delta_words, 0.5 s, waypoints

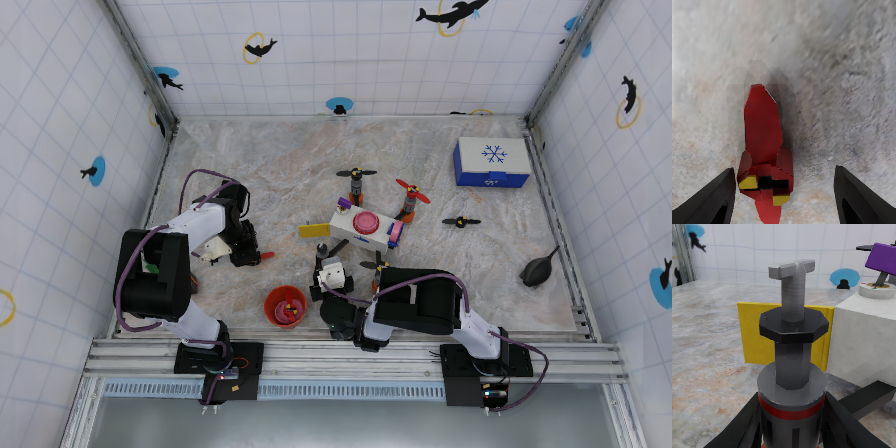R -48 875 397, -25 6 97, 97 -1 25, 30. L -238 925 436, 13 99 7, -30 -2 95, 52. Camera 950, -2 87 49, 100 2 0

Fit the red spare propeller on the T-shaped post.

R right 0 tipaway 0 close 30 L right 3 down 6 near 8 tipnear 2 cw 1 tipleft 1 open 1
